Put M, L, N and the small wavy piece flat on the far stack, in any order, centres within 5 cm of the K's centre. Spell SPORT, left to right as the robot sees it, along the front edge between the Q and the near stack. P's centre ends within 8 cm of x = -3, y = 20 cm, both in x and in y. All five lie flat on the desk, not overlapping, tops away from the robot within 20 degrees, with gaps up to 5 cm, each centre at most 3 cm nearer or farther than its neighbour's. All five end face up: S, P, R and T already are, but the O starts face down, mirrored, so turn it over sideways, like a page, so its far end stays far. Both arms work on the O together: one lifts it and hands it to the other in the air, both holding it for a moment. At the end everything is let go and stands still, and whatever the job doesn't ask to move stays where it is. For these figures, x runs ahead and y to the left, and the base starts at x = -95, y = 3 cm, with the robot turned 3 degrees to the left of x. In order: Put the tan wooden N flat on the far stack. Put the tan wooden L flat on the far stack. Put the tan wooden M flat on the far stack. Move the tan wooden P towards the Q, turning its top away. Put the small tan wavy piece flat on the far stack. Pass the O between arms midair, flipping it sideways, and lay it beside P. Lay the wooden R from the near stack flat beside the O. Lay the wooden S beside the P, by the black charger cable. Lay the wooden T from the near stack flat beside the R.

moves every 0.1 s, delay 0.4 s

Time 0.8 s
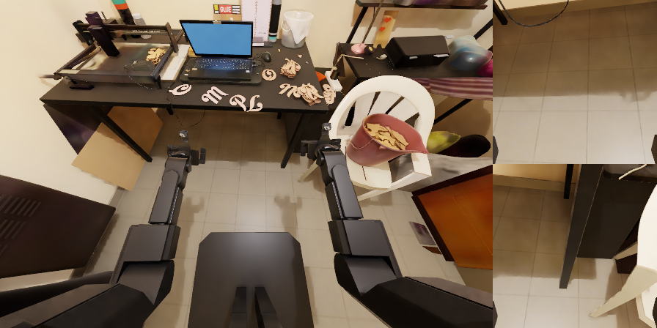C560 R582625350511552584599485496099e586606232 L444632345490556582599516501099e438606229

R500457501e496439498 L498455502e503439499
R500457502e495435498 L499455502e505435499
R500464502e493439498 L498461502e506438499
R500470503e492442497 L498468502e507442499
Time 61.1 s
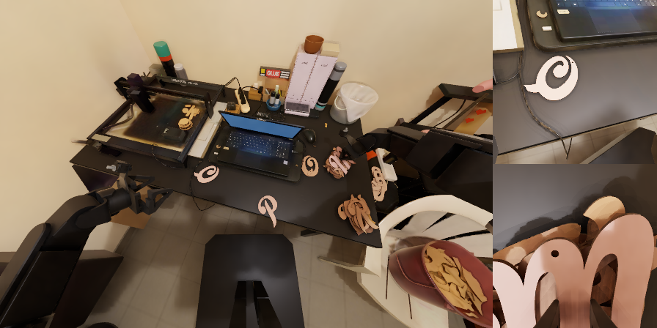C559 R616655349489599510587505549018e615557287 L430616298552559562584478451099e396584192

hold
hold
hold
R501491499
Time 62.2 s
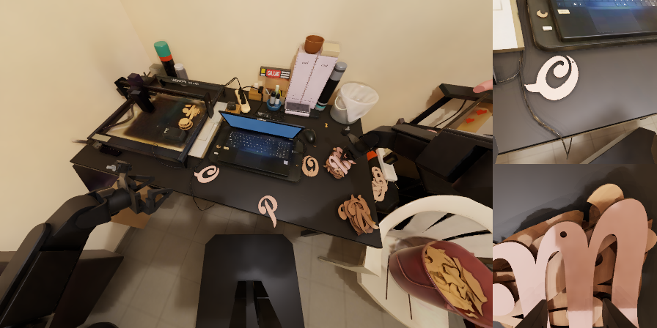C559 R616649347491599509588503548034e621554282 L430616298552559562584478451099e396584192

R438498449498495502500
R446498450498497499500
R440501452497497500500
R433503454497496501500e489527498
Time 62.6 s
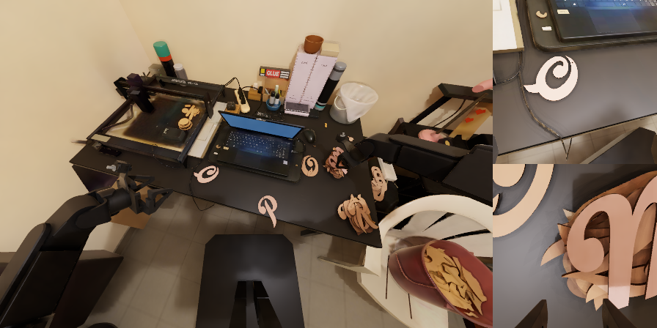C559 R600646332493599509589502546034e630552271 L430616298552559562584478451099e396584192

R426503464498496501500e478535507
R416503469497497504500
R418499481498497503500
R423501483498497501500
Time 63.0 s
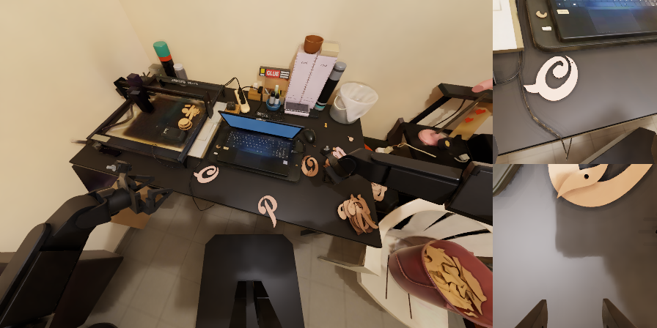C559 R582646315499600507589498546034e630556268 L430616298552559562584478451099e396584192

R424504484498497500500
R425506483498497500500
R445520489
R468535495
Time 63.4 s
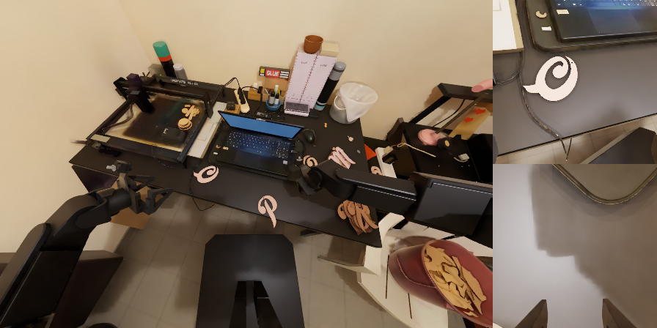C559 R555648305500600504589498546034e618570273 L430616298552559562584478451099e396584192

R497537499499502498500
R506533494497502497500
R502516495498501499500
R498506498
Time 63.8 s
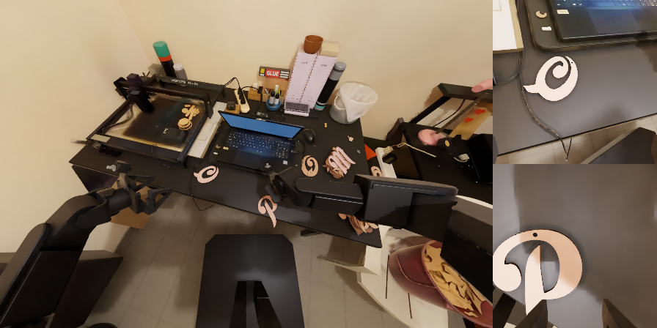C559 R528652300498600504587500549034e599583281 L430616298552559562584478451099e396584192

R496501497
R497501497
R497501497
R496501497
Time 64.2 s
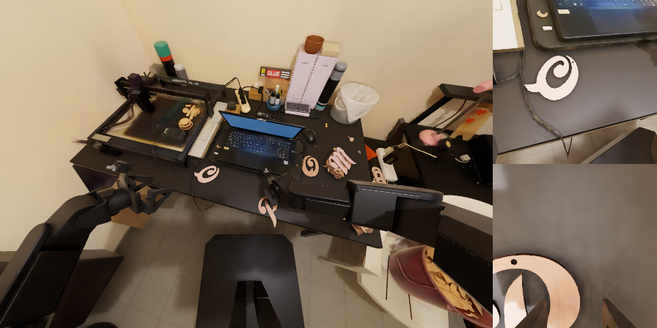C559 R530662300501600503588498548034e596586279 L430616298552559562584478451099e396584192

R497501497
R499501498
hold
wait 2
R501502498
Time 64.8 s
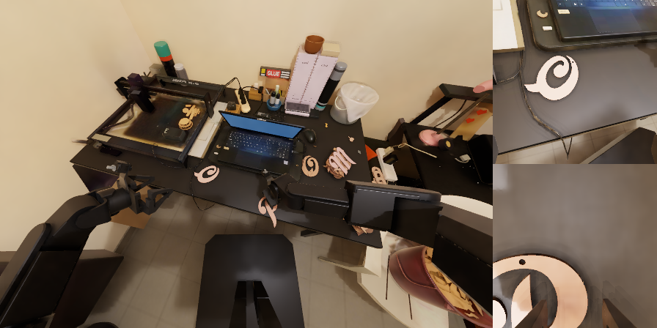C559 R529662299500600502588499548034e596587279 L430616298552559562584478451099e396584192

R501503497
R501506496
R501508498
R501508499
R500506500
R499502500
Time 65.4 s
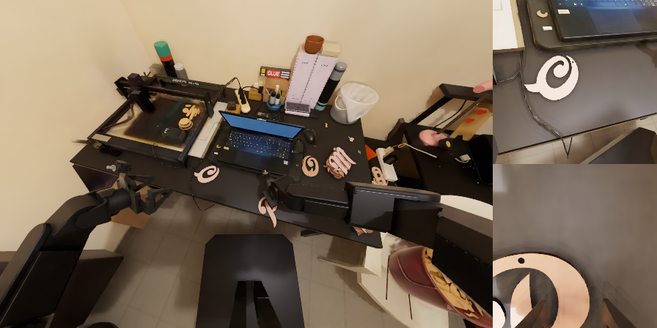C559 R529663299500600502588499548034e596587278 L430616298552559562584478451099e396584192

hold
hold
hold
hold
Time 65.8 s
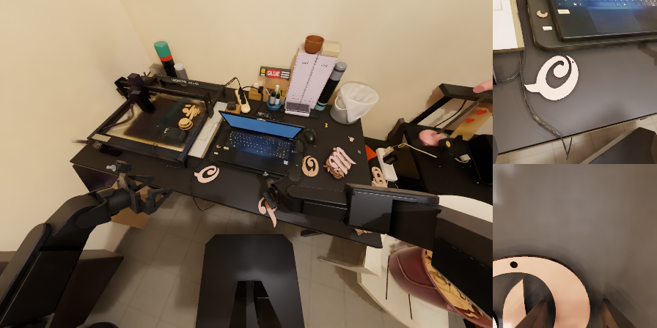C559 R530665298500600502588499548034e596588277 L430616298552559562584478451099e396584192

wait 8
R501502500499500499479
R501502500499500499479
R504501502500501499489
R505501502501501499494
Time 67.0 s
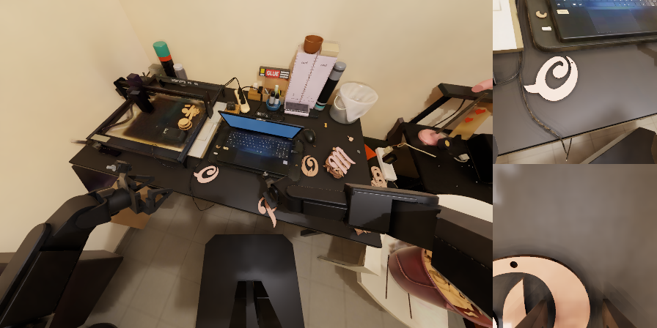C559 R529665298500600502588499548034e595588278 L430616298552559562584478451099e396584192

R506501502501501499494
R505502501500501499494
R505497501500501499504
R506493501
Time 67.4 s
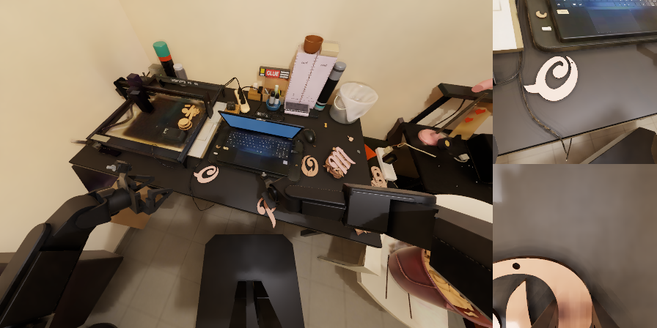C559 R528665298499600501587500549021e595588278 L430616298552559562584478451099e396584192

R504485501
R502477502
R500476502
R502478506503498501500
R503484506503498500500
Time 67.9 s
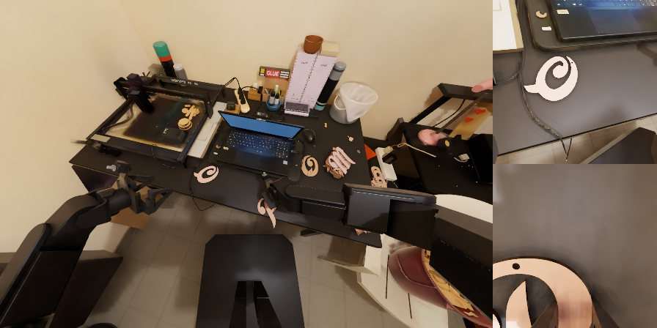C559 R529665297500600500588499547020e595588278 L430616298552559562584478451099e396584192

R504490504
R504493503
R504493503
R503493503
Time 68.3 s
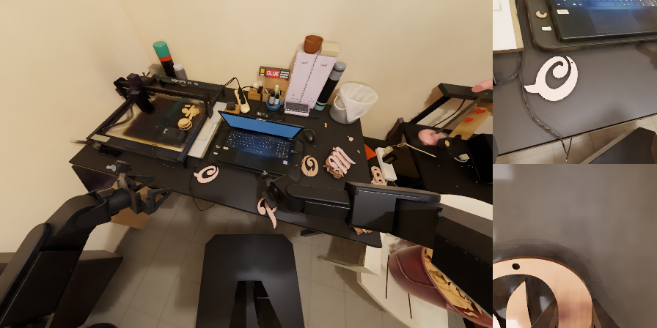C559 R528660296500600500588500547020e596587278 L430616298552559562584478451099e396584192

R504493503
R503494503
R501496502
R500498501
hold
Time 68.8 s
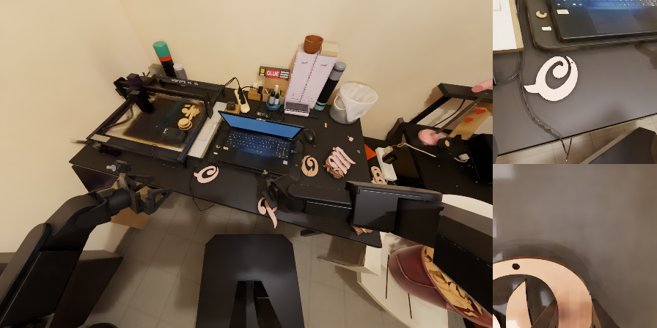C559 R528659297500600501588500548020e596586279 L430616298552559562584478451099e396584192

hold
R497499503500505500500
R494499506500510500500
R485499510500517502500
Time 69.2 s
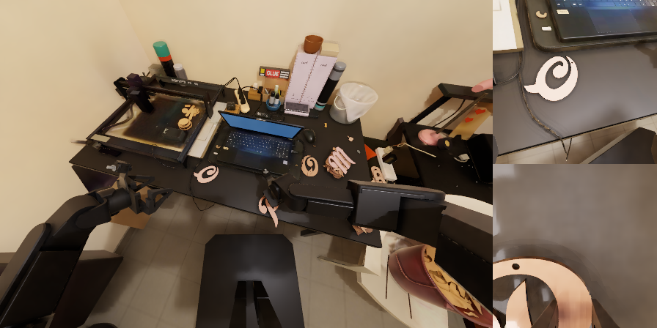C559 R529658297500600501588499548020e597586279 L430616298552559562584478451099e396584192

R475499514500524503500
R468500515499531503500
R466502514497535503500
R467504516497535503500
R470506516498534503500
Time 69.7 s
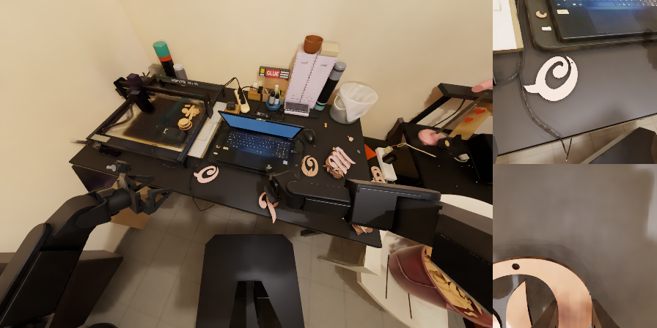C559 R529657302502600504595497531020e594587279 L430616298552559562584478451099e396584192

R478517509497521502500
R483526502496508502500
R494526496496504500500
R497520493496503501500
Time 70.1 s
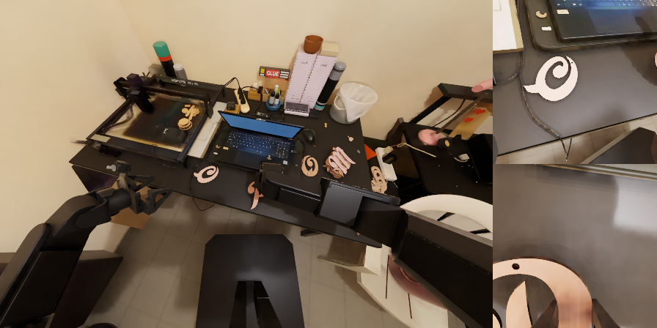C559 R519656310502600505599499483020e579594279 L430616298552559562584478451099e396584192

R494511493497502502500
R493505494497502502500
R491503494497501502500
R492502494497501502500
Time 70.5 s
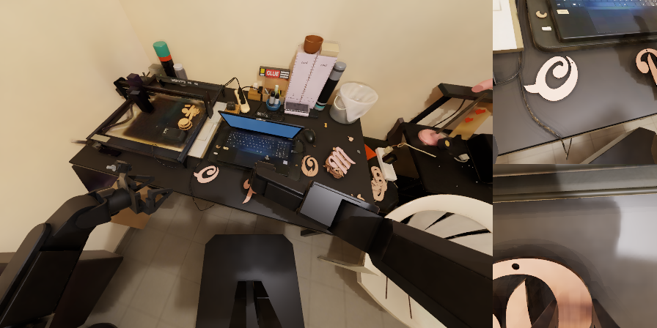C559 R515663313502600505596499472020e571599276 L430616298552559562584478451099e396584192

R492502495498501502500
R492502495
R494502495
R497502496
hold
